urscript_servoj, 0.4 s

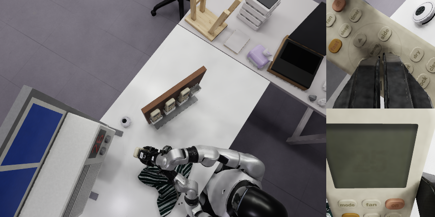R joints -98 0 35 67 86 61 -41, 423 62 204, 64 18 -75, 29 -96 1, 46. L joints -22 4 -33 -28 53 63 -27, 374 53 178, 96 -15 -22, -27 -67 -69, 0. Camera 352 8 1089, 12 -19 -97, -85 -53 0
servoj([-1.7152, -0.0014, 0.6051, 1.1659, 1.5055, 1.0621, -0.7218]) # right
rq_move(103) # right
servoj([-0.3920, 0.0658, -0.5768, -0.4928, 0.9300, 1.1042, -0.4796]) # left
rq_move(255) # left

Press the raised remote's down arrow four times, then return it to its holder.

servoj([-1.7162, -0.0022, 0.6056, 1.1674, 1.5081, 1.0619, -0.7161]) # right
rq_move(254) # right
servoj([-0.3953, 0.0599, -0.5780, -0.4498, 0.9248, 1.1027, -0.4782]) # left
